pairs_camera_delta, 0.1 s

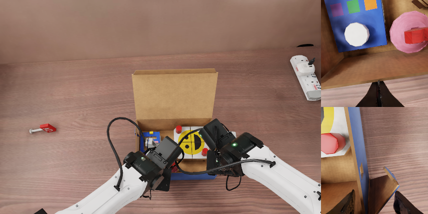R 185 185 821, 6 34 94, 99 8 -9, 37. L -19 217 807, 4 30 95, 99 12 -8, 0. Camera 898, -1 -49 -87

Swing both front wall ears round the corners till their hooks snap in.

R: position x=-5 y=+0 z=-3 rotation rx=-0.3 ry=-4.7 rz=-6.4 grip=-2 | L: position x=-2 y=+2 z=+1 rotation rx=-0.1 ry=-0.3 rz=+0.5
